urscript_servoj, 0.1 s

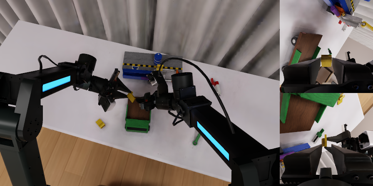R joints 23 119 72 -7 -41 8, 384 50 132, 12 79 -60, -55 56 62, 18. L joints 0 127 76 -30 61 145, 408 106 110, 8 -88 -47, 48 -38 79, 23. Camera 149 6 763, 38 7 -92, 20 -98 0
servoj([0.4018, 2.0791, 1.2486, -0.1245, -0.7233, 0.1315]) # right
rq_move(201) # right
servoj([-0.0007, 2.2222, 1.3299, -0.5243, 1.0695, 2.5235]) # left
rq_move(186) # left

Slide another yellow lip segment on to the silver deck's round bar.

rq_move(202) # right
servoj([-0.0007, 2.2207, 1.3256, -0.5258, 1.0728, 2.5177]) # left
rq_move(255) # left
